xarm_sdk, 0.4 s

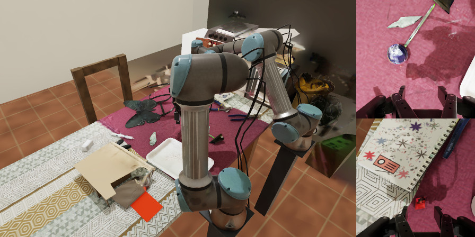R 747 -269 58, 0 0 -100, -51 86 0, 54. L 517 95 76, 0 0 -100, -57 82 0, 65. Camera -199 759 875, 57 -52 -63, -67 -74 0
right.set_servo_cartesian([746.8, -268.9, 57.9, -179.9, 0.2, -149.4])
right.set_gripper_position(523)
left.set_servo_cartesian([517.4, 94.7, 76.1, -179.9, -0.3, -145.2])
left.set_gripper_position(634)

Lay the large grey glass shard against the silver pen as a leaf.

left.set_servo_cartesian([537.1, 153.3, 67.4, -180.3, -0.3, -108.2])
left.set_gripper_position(629)
